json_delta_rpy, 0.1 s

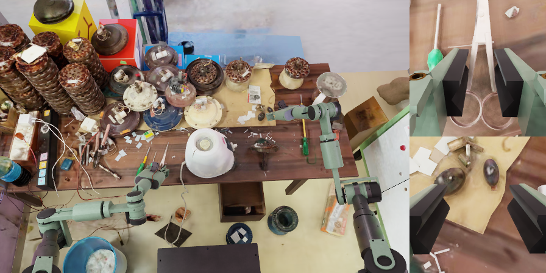R 725 -339 80, 47 18 -86, 35 -94 0, 49. L 499 193 43, 56 -15 -81, -27 -96 -1, 21. Camera 63 15 1348, 40 -2 -91, -5 -100 0

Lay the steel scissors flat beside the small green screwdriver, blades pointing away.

{"right": {"position": {"x": 5.3, "y": -0.6, "z": -4.8}, "rotation": {"roll": 0.0, "pitch": 0.1, "yaw": 1.0}, "grip": 0.43}, "left": {"position": {"x": -0.1, "y": -1.2, "z": -1.2}, "grip": 0.11}}
